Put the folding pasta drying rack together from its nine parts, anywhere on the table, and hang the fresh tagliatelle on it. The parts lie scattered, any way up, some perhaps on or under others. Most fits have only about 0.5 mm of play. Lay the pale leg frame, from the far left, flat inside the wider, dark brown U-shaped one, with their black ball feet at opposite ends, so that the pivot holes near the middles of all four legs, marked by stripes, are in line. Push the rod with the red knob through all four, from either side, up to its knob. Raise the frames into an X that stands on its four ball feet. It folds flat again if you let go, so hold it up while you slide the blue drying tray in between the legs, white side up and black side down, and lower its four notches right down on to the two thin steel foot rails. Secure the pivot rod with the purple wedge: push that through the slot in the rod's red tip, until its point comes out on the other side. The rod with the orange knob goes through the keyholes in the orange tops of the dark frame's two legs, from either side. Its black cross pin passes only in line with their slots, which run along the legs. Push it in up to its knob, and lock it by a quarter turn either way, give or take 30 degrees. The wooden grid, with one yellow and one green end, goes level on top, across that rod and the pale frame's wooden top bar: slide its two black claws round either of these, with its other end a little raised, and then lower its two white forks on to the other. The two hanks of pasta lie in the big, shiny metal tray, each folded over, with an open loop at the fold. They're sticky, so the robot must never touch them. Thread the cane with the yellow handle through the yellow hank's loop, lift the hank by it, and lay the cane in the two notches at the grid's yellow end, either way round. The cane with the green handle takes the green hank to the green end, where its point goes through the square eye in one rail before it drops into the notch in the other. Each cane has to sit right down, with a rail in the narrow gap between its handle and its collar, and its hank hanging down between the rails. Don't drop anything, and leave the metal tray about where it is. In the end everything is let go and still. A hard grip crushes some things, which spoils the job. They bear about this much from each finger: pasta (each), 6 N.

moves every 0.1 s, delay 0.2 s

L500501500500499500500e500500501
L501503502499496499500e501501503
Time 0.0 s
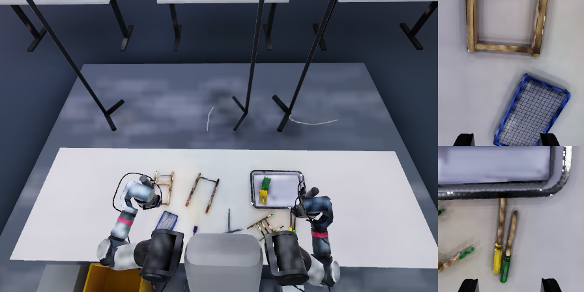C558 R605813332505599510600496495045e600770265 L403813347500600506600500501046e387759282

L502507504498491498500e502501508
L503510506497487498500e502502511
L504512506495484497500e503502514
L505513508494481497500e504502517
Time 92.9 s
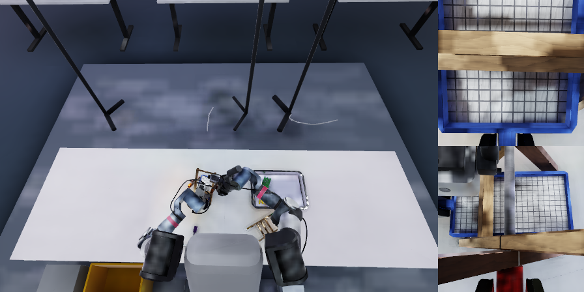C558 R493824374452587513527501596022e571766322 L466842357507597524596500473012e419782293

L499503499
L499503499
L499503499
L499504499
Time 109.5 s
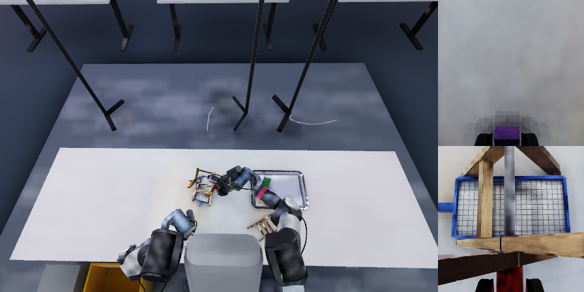C558 R493825374451586513527501596022e570766321 L449849316500600500548500588018e402775273

hold
hold
hold
hold
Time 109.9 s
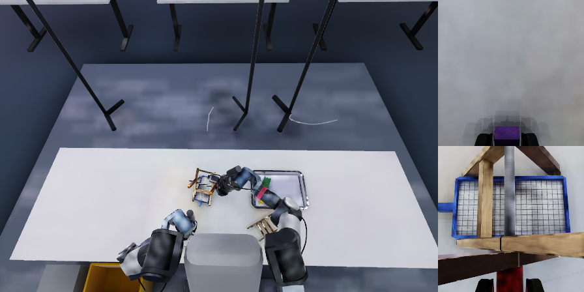C558 R493825374451586513527501596022e570766321 L449850317500600500549500587018e402775274

hold
hold
hold
L500500499500500500514
L500500500500500500513
L500500500500500500510
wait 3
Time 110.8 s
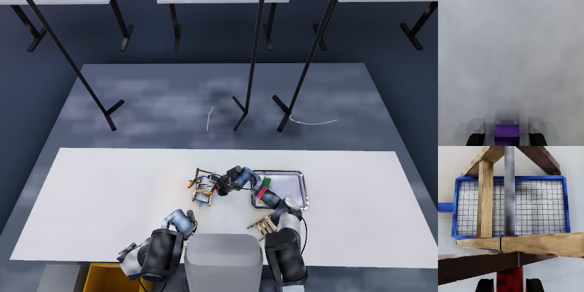C558 R493825374451586513527501596022e570766321 L449850317500600500549500587029e402774274

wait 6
L500480500
L500460500
L501471502
L500491502
hold
hold
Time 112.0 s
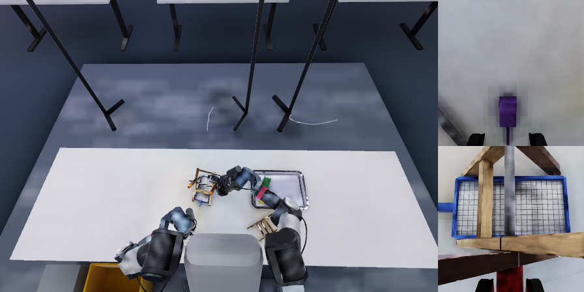C558 R493825374451586513527501596022e570766321 L449840316500600500549500587029e400773275

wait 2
L500500501501501500500e499499500
L498502505502502500500e497498500
L496503509505505500500e494495500
L492505514508508501500e491492499
L490506517510511501500e488490499
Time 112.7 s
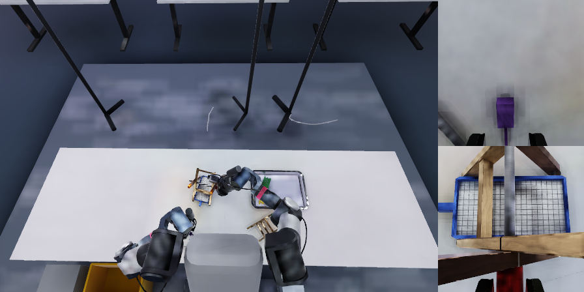C558 R493825374451586513527501596022e570766321 L449840318500600503551498586029e399772275

L489505519512513501500e486487499
L489504520513515502500e485485499
L489503520514518502500e485483500
L490501520515522502500e483481500
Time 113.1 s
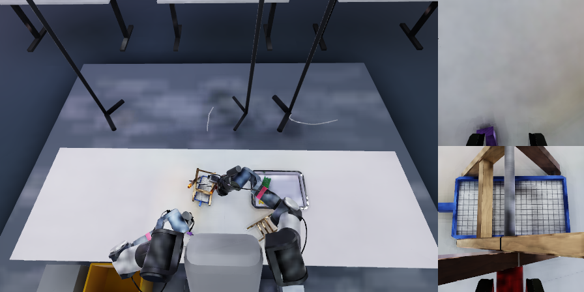C558 R493825374451586513527501596022e570766321 L446841326502598518565485575029e394767275

L491499518515524503500e483479500
L494498514515526504500e484479501
L497496509514528504500e485477502
L499495504513529503500e485476502
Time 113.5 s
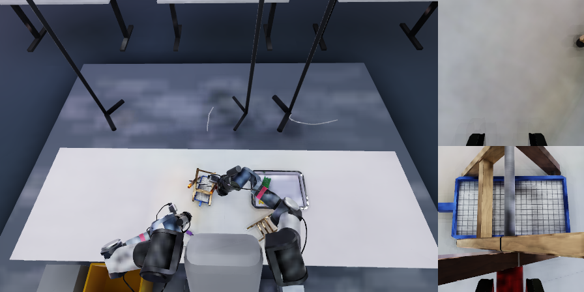C558 R493825374451586513527501596022e570766321 L443841335509592539585473545029e387759275

L501494499512530503500e486475502
L502495492511531504500e488476503
L504495486510530503500e489476503
L504495480508529503500e491477503
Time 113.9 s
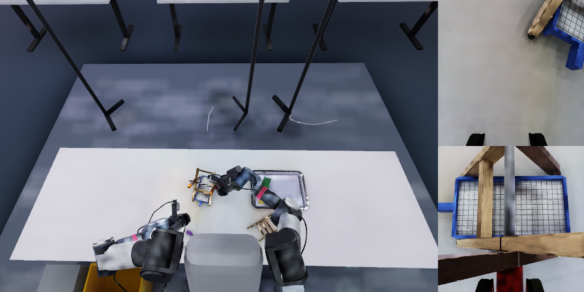C558 R493825374451586513527501596022e570766321 L444837336528583549596472492029e381748277

L504495477506528502500e492478504
L503496475505526501500e493480504
L501497474504524502500e495482503
L501498475503520501500e496485503
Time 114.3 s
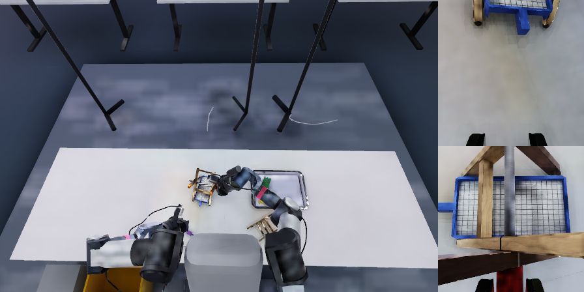C558 R493825374451586513527501596022e570766321 L447835329544579544587476456029e378740278

L500498479501516500500e497488503
L499499483501512501500e498491502
L499499490500506500500e499494501
L500500494500503500500e500498500
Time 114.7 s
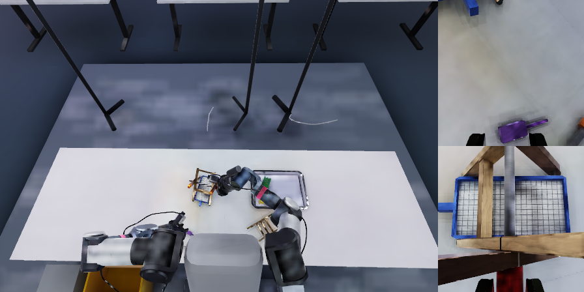C558 R493825374451586513527501596022e570766321 L447834320554577534572479433029e376734279

L499501498
hold
hold
hold
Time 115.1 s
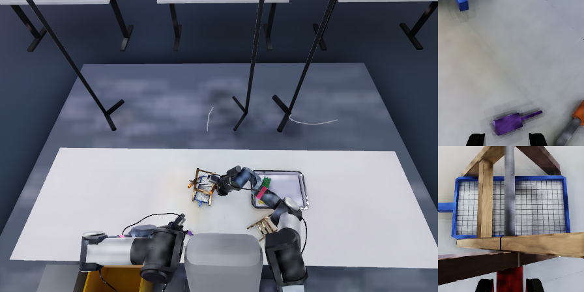C558 R493825374451586513527501596022e570766321 L447834318555577532569479431029e376733279

L500500501501501500500e500500500
L503500503502504499500e500502501
L506499507504507497500e501505502
L509499511506509495500e502508503
L510499514508512495500e503510504
L510498514510515495500e503512506
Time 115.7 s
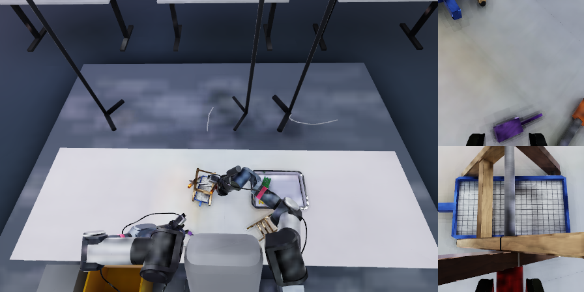C558 R493825374451586513527501596022e570766321 L449833319559575530563480425029e376734280

L511498512510518494500e504513507
L510499511509520494500e505515509
L508500509509521495500e506515510
L506500505509522496500e506515511
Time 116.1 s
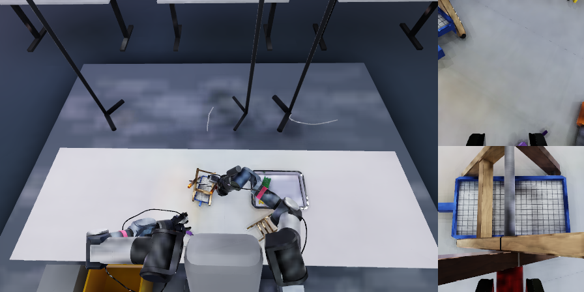C558 R493825374451586513527501596022e570766321 L453832324572565524541486410029e378739282

L503501502509523496500e507515512
L499502500507523496500e508515514
L496503498505522497500e509514515
L493503496504522498500e509513515
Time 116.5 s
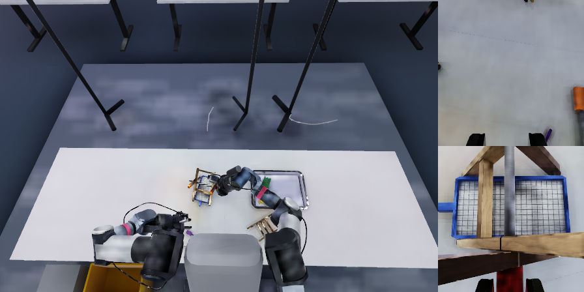C558 R493825374451586513527501596022e570766321 L455832325582557505509496400029e380745287

L491503494503522498500e510512515
L489502495502520499500e510511515
L488501495501517499500e509509514
L487500495500515499500e508508513
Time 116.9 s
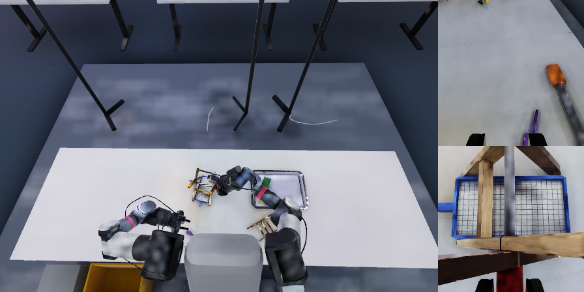C558 R493825374451586513527501596022e570766321 L452833322582555481476501403029e384750293

L488500495499513500500e508507512
L490499496499511500500e507505510
L493499498499508500500e505504508
L496500499499504500500e504503505
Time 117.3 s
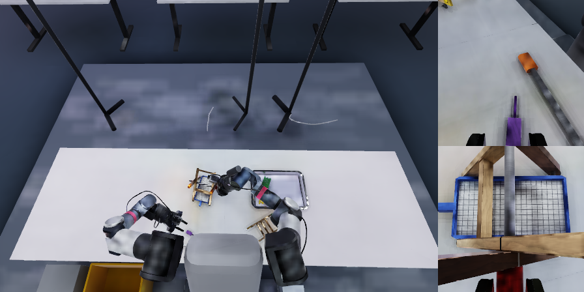C558 R493825374451586513527501596022e570766321 L447833319576553463456501410029e387753298

Le502502502
hold
hold
hold
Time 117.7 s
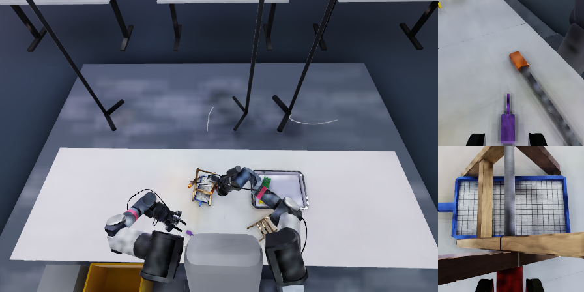C558 R493825374451586513527501596022e570766321 L445832319575553459452500412029e388754299

hold
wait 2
L502506499500501500505
L503511499500501501505
L505513497
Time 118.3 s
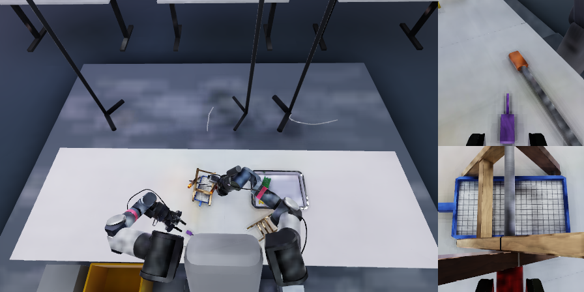C558 R493825374451586513527501596022e570766321 L445833319574553459451500413030e389754299

L504513497
L504512497
L503511498
L503510499e504502506
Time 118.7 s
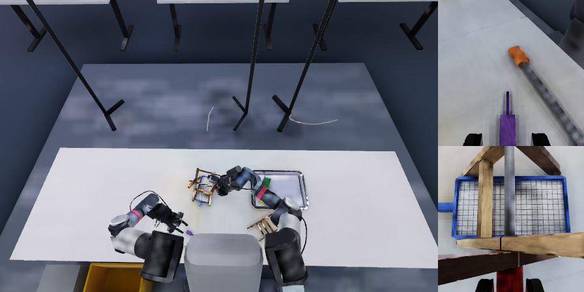C558 R493825374451586513527501596022e570766321 L447838318574553458450500413033e391758300

L503509499e503500507
L502507499
L502507498
L503506499
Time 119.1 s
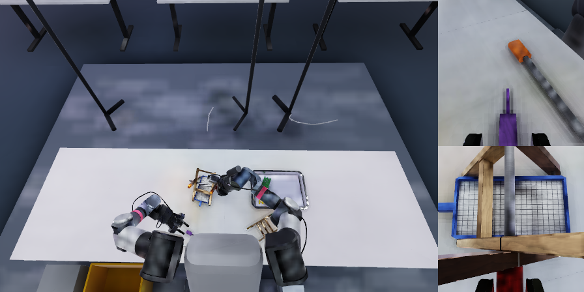C558 R493825374451586513527501596022e570766321 L448842317573554458450500413033e393759302

L503505499
L502505499
L502505499
L501505499
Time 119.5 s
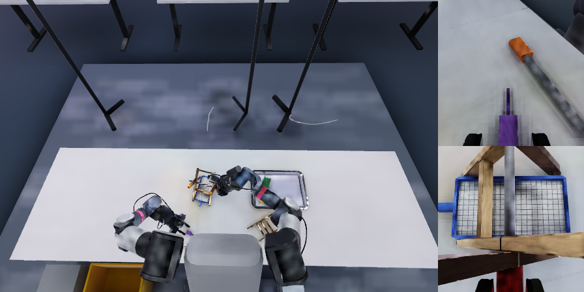C558 R493825374451586513527501596022e570766321 L449844317574553458450500413033e395761302

L501505499
L501504498
L501503498e500498504
L501503499e500497505
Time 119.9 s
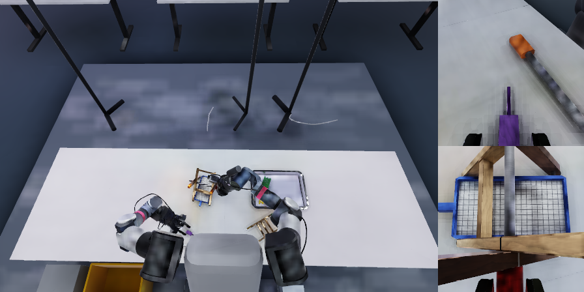C558 R493825374451586513527501596022e570766321 L450846317574553458451500413033e396762303

L500503500
L499503500
L501502500
L502502499
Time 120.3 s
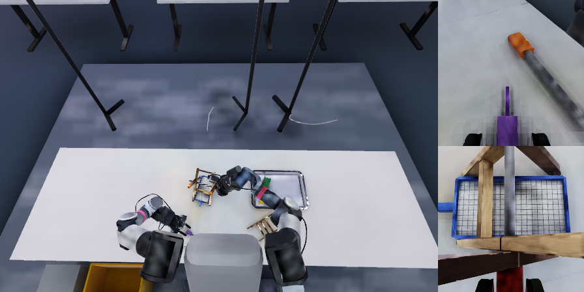C558 R493825374451586513527501596022e570766321 L450847316573554458450500413033e396762304

L502502499
L501502499
L501503499
L501503500
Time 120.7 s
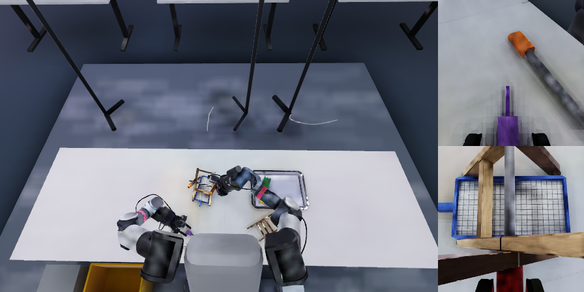C558 R493825374451586513527501596022e570766321 L450848316573553458450500413033e397762304

L501503499
L501502499
hold
hold
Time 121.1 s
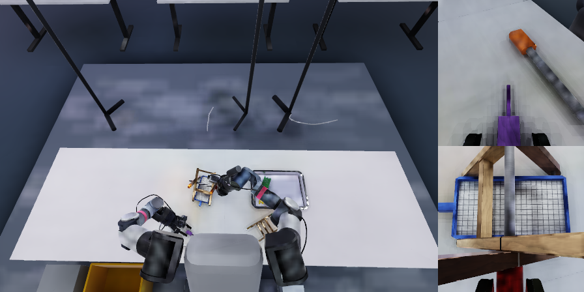C558 R493825374451586513527501596022e570766321 L451849316573553458450500413033e398763304

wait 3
L500500500500500500466
L500500500500500500466
L500500500500500500480
L500500500500500500483
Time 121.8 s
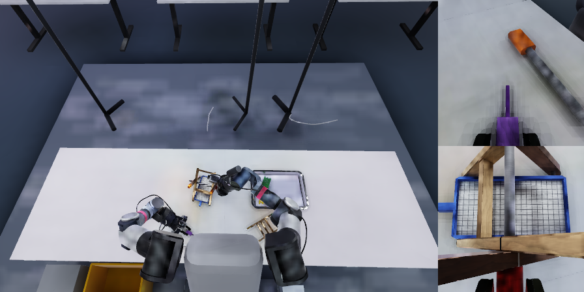C558 R493825374451586513527501596022e570766321 L451849316573553458450500413019e398763304

L500500500500500500483
L500500500500500500483
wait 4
L500484500
L500468500
L499454501
L500448501
